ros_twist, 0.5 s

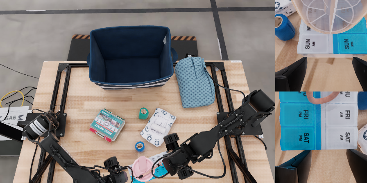R -178 -128 105, -2 32 -95, 94 34 9, 44. L -255 64 98, 24 -61 -75, -94 -34 -2, 58. Camera -286 7 1015, 43 1 -90, 0 -100 -1

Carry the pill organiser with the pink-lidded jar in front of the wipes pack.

right_twist: {linear: {x: -0.036, y: -0.024, z: -0.028}, angular: {x: 0.00, y: 0.00, z: -0.15}}
right_gripper: {position: 0.044}
left_twist: {linear: {x: -0.011, y: -0.015, z: -0.025}, angular: {x: 0.00, y: 0.01, z: -0.14}}
left_gripper: {position: 0.058}
